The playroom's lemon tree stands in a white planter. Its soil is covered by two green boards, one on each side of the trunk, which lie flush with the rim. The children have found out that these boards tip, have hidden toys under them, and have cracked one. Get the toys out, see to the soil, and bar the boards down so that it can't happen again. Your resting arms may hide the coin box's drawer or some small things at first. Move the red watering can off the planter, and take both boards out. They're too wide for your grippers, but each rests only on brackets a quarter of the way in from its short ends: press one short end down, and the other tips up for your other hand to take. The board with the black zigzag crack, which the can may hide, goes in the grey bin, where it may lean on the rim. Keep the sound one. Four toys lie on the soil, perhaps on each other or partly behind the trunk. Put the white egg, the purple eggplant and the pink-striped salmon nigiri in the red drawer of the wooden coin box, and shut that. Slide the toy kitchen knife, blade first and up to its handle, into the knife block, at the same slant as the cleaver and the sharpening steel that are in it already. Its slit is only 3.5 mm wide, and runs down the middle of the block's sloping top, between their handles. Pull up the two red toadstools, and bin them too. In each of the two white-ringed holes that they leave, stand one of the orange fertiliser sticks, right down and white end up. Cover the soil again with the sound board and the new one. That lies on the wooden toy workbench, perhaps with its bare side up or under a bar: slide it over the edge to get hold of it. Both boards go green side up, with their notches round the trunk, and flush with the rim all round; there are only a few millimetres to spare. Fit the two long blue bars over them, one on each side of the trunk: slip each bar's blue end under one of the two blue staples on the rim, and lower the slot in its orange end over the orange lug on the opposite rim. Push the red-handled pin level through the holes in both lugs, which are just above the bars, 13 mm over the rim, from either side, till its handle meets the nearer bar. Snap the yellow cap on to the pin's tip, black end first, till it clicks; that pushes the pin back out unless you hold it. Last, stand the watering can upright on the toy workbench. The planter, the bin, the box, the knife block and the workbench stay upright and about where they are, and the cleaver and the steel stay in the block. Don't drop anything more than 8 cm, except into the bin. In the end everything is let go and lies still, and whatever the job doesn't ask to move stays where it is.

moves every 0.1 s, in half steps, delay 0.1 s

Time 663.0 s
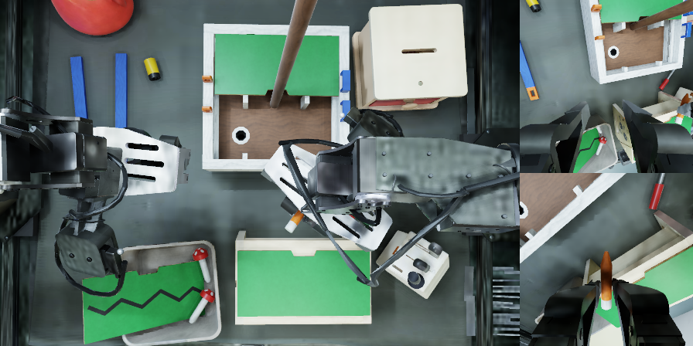C588 R514629239488597478422505562011 L473620256532595499594468490037

R493486502 L510494479503506497500
R495488503 L510494482503506497500
R494488500 L510494482503506497500
R494488500 L511494484501506498500
R494488500 L511494484501506498500
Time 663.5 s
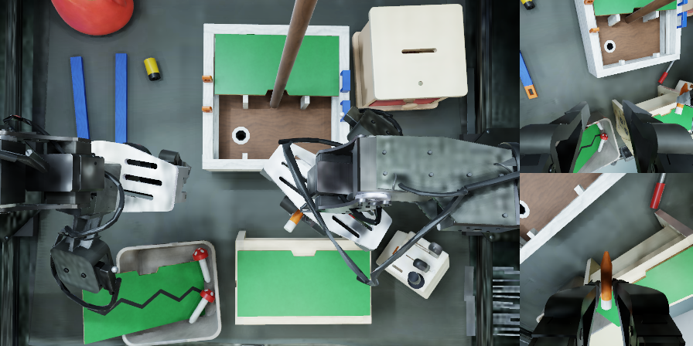C588 R513629240488597478422504562011 L474619253533594499593467485037

R493488502 L510496488
R493488502 L508500491
R496490502 L507500495
R497490500 L507502495
R499492502 L508500497
R497492500 L507502495
R497492503 L507502495
R499492502 L508500497
R497492500 L507502495
R499492502 L507502495
R499492502 L507502495
R499492502 L507502495
R499492502 L507502495
R499492502 L508502497
